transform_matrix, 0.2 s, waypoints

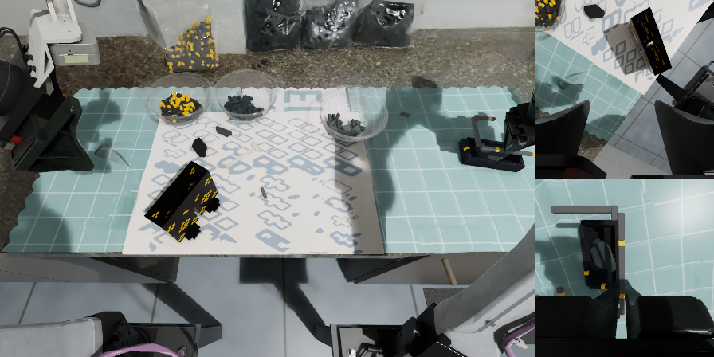R 364 -502 94, -8 -50 -86, -98 18 -1, 6. L 271 262 252, 26 -42 -87, -84 -54 1, 86. Camera 54 -7 550, 46 1 -89, 1 -100 -1
right matrix: -0.161 -0.984 -0.078 0.364 -0.847 0.179 -0.501 -0.502 0.507 -0.015 -0.862 0.094; gripper: 0.006
left matrix: 0.471 -0.844 0.256 0.271 -0.734 -0.536 -0.416 0.262 0.489 0.008 -0.873 0.252; gripper: 0.086

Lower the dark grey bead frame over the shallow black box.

right matrix: -0.155 -0.984 -0.086 0.358 -0.850 0.177 -0.496 -0.500 0.504 -0.004 -0.864 0.073; gripper: 0.000
left matrix: 0.471 -0.844 0.256 0.271 -0.734 -0.536 -0.416 0.262 0.489 0.008 -0.872 0.252; gripper: 0.087
